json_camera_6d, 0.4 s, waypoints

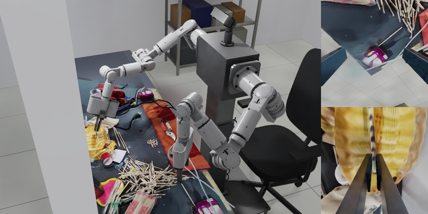R -360 122 1977, -31 91 28, -90 -19 -38, 6. L 95 273 1482, 3 82 57, 32 -55 77, 94. Camera 1292, 0 -83 -56
{"right": {"position": [-0.360, 0.122, 1.977], "rotation": [0.294, 0.371, -0.881, -0.904, -0.190, -0.382], "gripper": 0.006}, "left": {"position": [0.095, 0.273, 1.482], "rotation": [-0.947, -0.159, 0.279, 0.320, -0.546, 0.775], "gripper": 0.094}}

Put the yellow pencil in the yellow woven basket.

{"right": {"position": [-0.361, 0.133, 1.988], "rotation": [0.301, 0.368, -0.880, -0.903, -0.186, -0.387], "gripper": 0.004}, "left": {"position": [0.097, 0.274, 1.484], "rotation": [-0.947, -0.159, 0.279, 0.320, -0.546, 0.775], "gripper": 0.094}}
